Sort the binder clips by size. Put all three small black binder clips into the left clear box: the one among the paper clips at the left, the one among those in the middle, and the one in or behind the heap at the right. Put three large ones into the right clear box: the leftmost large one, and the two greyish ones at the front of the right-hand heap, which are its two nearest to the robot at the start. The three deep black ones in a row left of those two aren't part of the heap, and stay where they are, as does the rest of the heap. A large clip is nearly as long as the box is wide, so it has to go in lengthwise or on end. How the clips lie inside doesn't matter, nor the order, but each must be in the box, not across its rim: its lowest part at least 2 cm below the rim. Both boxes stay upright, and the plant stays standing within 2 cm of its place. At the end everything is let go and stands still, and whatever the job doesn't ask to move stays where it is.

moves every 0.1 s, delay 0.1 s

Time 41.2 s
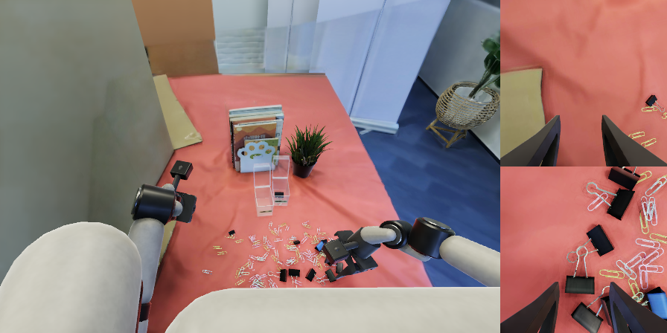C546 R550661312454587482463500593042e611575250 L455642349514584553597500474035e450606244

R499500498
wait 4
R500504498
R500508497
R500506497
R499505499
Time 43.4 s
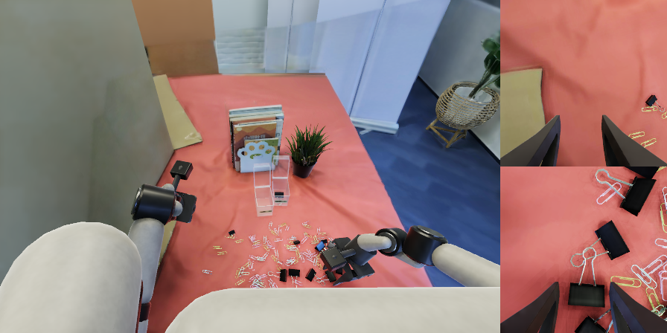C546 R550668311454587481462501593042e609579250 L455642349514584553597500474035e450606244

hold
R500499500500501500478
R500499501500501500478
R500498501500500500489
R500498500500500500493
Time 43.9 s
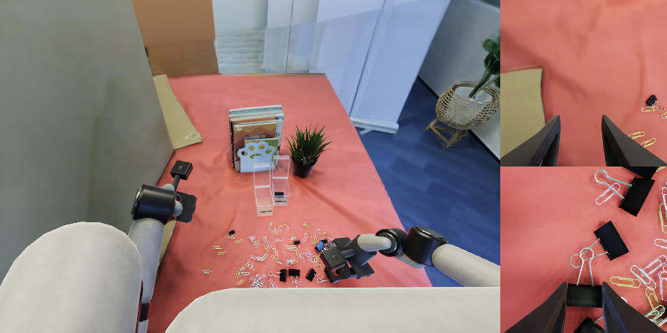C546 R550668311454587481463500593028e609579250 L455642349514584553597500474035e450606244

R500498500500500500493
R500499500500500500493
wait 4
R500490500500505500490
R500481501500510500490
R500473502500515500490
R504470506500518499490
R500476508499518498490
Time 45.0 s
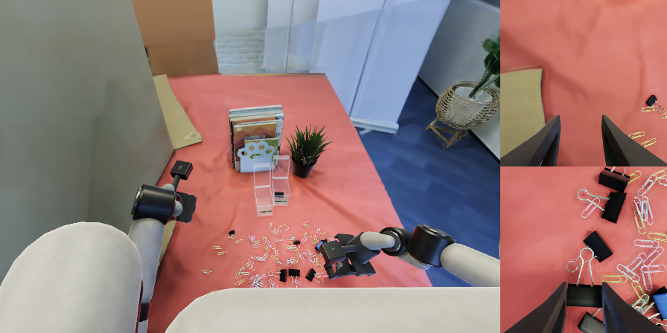C546 R549660312450586489478500598022e612575248 L455642349514584553597500474035e450606244

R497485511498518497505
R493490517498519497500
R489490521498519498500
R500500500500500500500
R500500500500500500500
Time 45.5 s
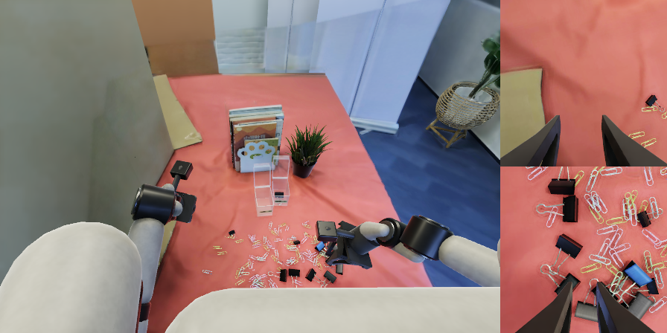C546 R547655318453588500507503600020e613574248 L455642349514584553597500474035e450606244

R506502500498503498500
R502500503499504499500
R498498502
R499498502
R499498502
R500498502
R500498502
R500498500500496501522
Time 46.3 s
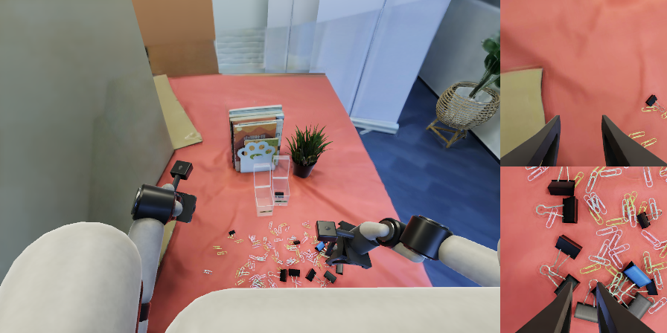C546 R548655317454589500508504600020e613574248 L455642349514584553597500474035e450606244

R500498498499492503522
R502499496498487505513
R504498495498483505500
R504498496498482506500
R503497497498482506500
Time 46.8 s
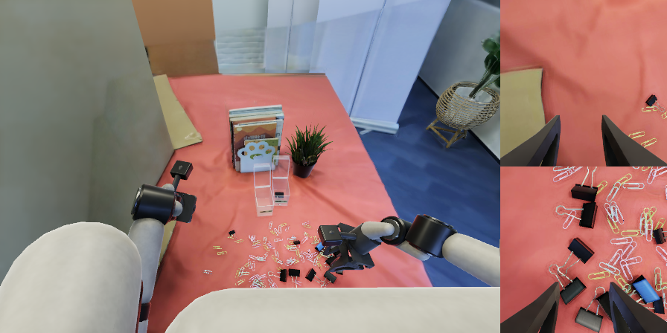C546 R547656315448585489488506599041e613573249 L455642349514584553597500474035e450606244

R504498497499483505500
R504497497499482505500
R503498497498482506500
R503498498499482506500
R502498497499482506500
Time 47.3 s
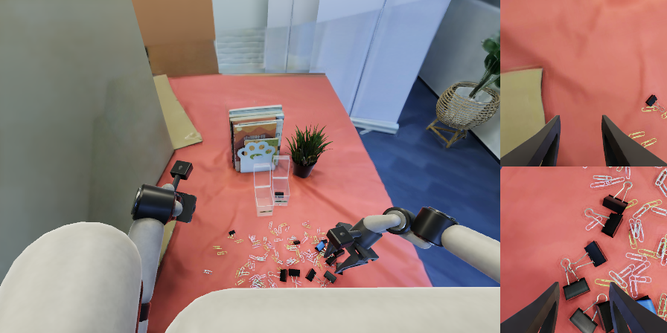C546 R549655313444578471459505591041e610576254 L455642349514584553597500474035e450606244

R502498496498482506500
R502499497498482506500e489501523
R501498497499482506500e489498527
R502499500499485505500
R502501501500488504500
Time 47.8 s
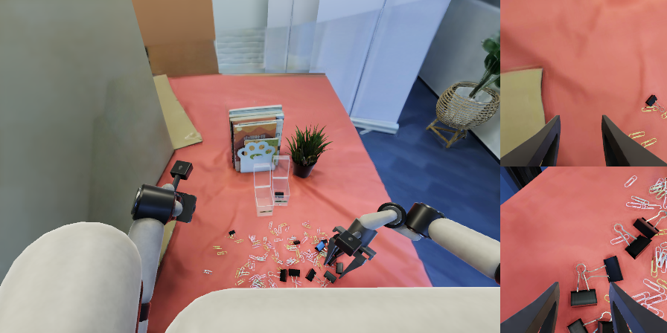C546 R549656310448571452433502574041e605579262 L455642349514584553597500474035e450606244

R500506500500493502500e492497516
R500507499e496492515
R502505504
R503505505
R502507501
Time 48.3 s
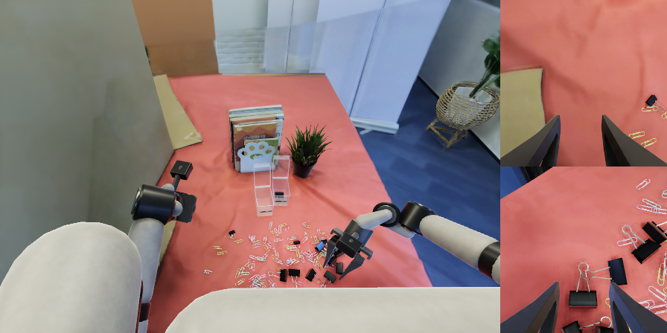C546 R549659310451569447427500568041e601579268 L455642349514584553597500474035e450606244

R502507501e497492512
R502506501e498489514
R503501503
R502497506
R501497503
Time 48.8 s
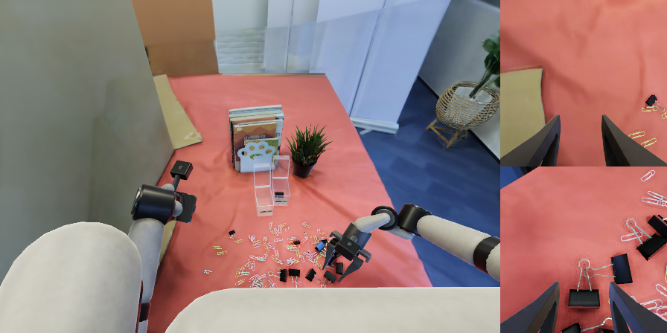C546 R550662310451569447427500568041e600577272 L455642349514584553597500474035e450606244

hold
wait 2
R502501501503500497500
R502503502505501495500
R503504501506502493500
R507507498506502492500
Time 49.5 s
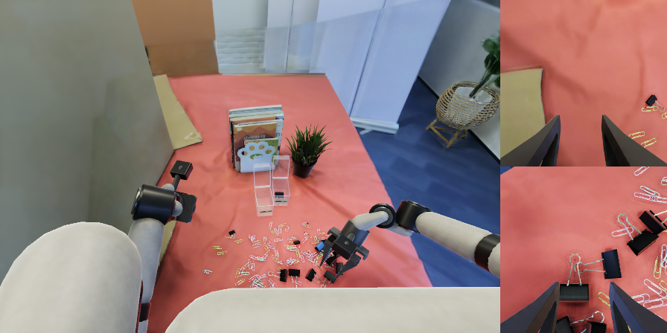C546 R549662312453574452427498569041e601577271 L455642349514584553597500474035e450606244

R506508497503501495500
R504509495
R502510495499501498500
R500507496
R499505498
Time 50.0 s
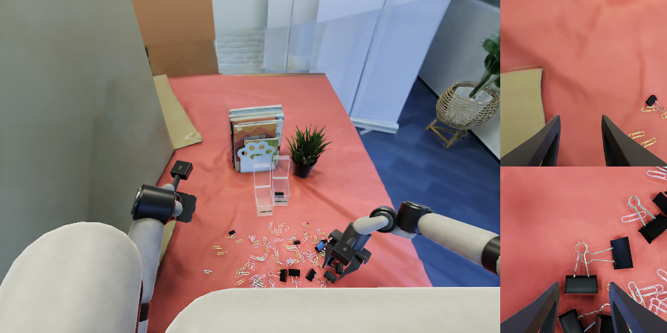C546 R551665312457579456428500569041e602576270 L455642349514584553597500474035e450606244

R500507499
R500506498
R500502498
hold
hold
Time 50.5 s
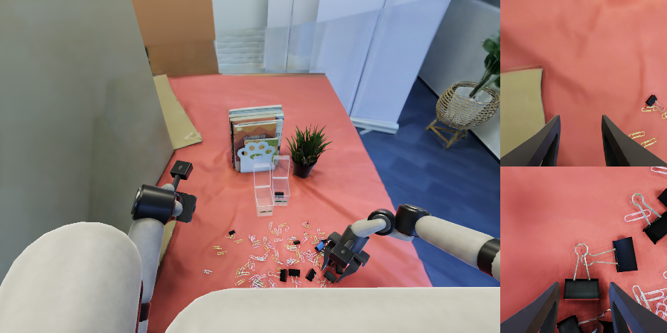C546 R550667311457579455428500569041e601577270 L455642349514584553597500474035e450606244

R501500500500500500479
R501500500500500500479
R501500500500500500489
R501500499500500500493
R500500499500500500493
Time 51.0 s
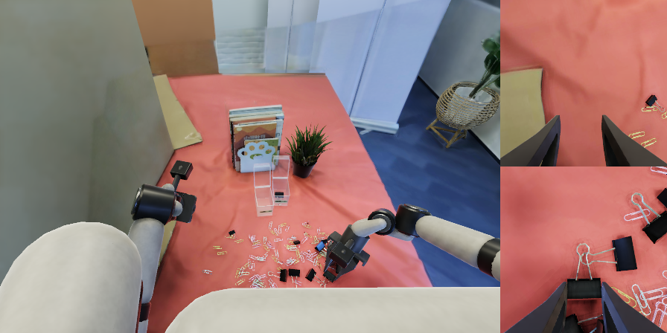C546 R551667311457579456428500569028e602576269 L455642349514584553597500474035e450606244

R500500499500500500493
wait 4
R500492499500505500490
R500485500500510500490
R501476501499516500490
R503473501499518499490
R501476503499519498490
R500481507498519498490
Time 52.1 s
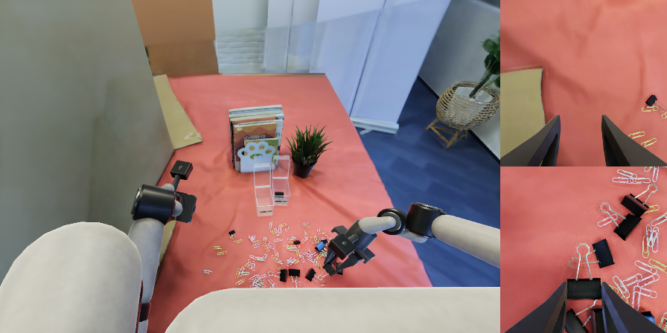C546 R549659313448579467446499584028e609569265 L455642349514584553597500474035e450606244

R497486510497519497490
R495489512497519496490
R492491514497519496490
R492491518498518496490
R492491519498518496490
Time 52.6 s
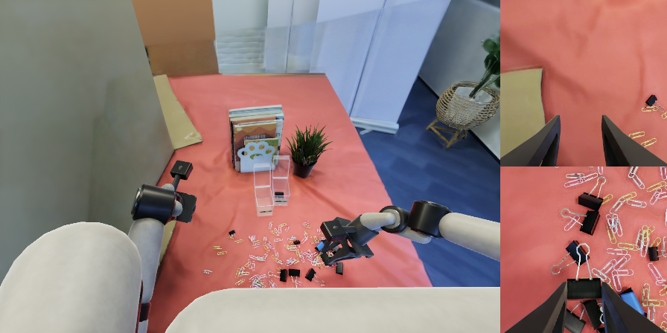C546 R546654319444581483477505597028e612563263 L455642349514584553597500474035e450606244

R490491519497519497490
R489491518497519497490
R487490519498518497490
R485490518498518498490
R486491518497518498490
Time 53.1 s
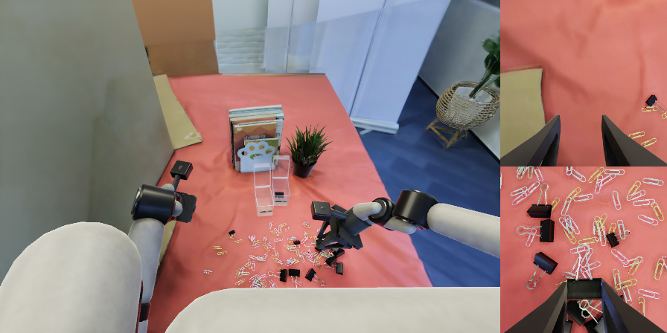C546 R544653328448585498511509599028e611564265 L455642349514584553597500474035e450606244

R487491519497518497490
R486490520498518497490
R486487522499518498490
R486488520498518498490
R486490519497518497490
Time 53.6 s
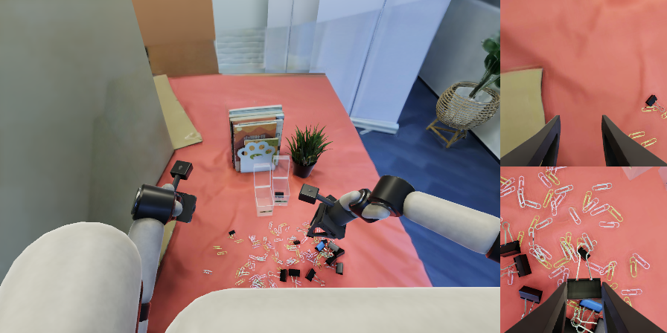C546 R539650337455589511543511590028e606571268 L455642349514584553597500474035e450606244

R485491518497518498490
R484492517498518498490
R487494515497518498490
R485495514496518498490
R485494516496518498490
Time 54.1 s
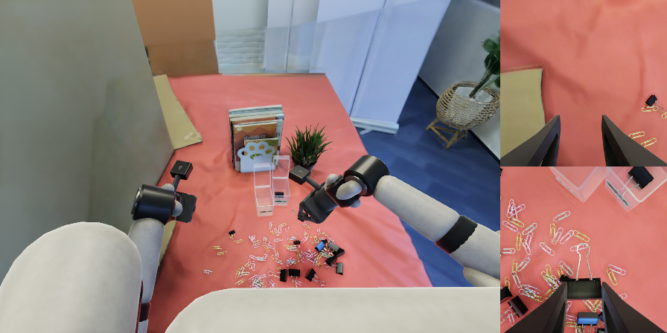C546 R535647347467592522570509570028e594583272 L455642349514584553597500474035e450606244

R483493515497518499490
R482493515497518499490
R482494514496518499490
R483493515496517499490
R484492516497518498490
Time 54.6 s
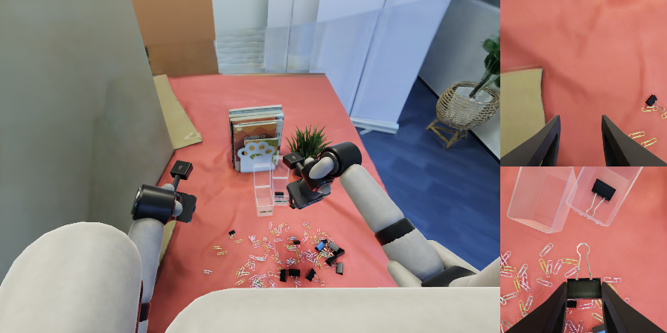C546 R530645356480594526590507543028e570596275 L455642349514584553597500474035e450606244

R484492517497518498490
R483492516498517499490e443493507 Le502494498
R488491511500510500490
R491495502
R497499498
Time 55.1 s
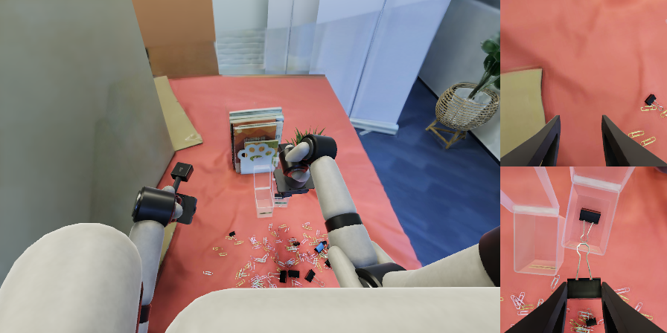C545 R528646366490595529598504519028e551600280 L458645350514584553597500474035e454608245

hold
R500497500
R500497500
R500498500
hold
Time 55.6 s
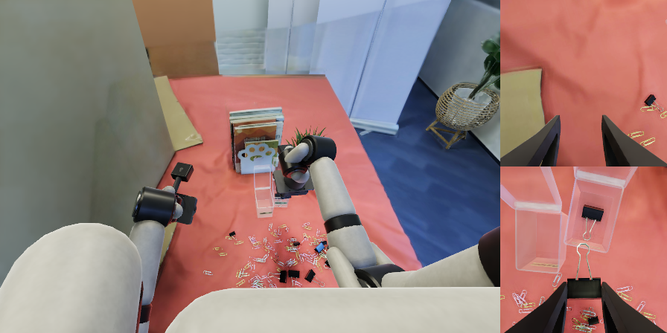C545 R527646365490596528598504519028e550600280 L458645351515584553597499474035e455608245

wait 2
R499499507499503500490
R498500513499506499490
R496499522499510498490
R493496526500511499490
R493494522500508500490
R494496518500507500490
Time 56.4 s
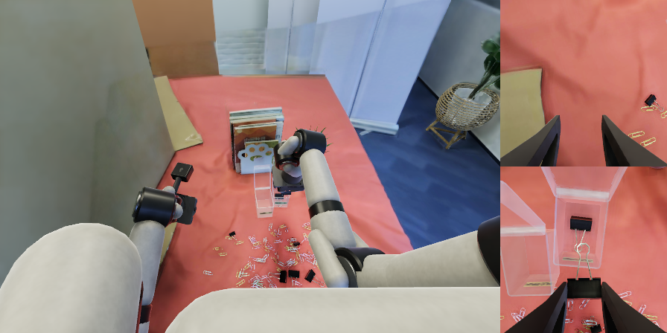C545 R528649371497597525600501506028e542595286 L458645351514584553597499474035e455608245

R497499515500507499490
R496499512500506500490
R495499509
R497501507
R499505504e491495501
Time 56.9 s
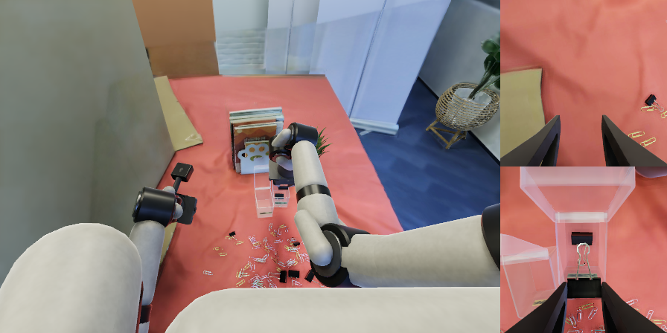C545 R527650376500597523600501498028e535589291 L458645351514584553597499474035e455608245

R500506504e490495500
R494504504
R494505501
R499502502
R499500502
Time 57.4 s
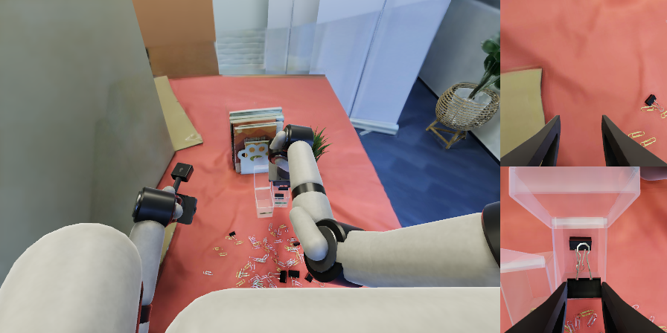C545 R527652377501597524600499497028e533587291 L458645351514584553597499474035e455608245

hold
R499499502
R499499502
R499499502
hold
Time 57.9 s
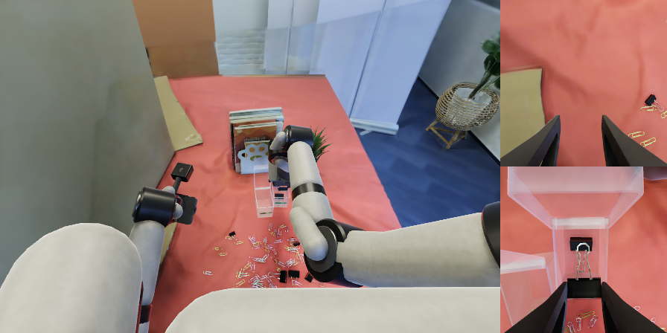C545 R527652377501597524600500497028e534587291 L458645351514584553597499474035e455608245

hold
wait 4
R498503500500498500490
R497506499
R499509499
R502509501
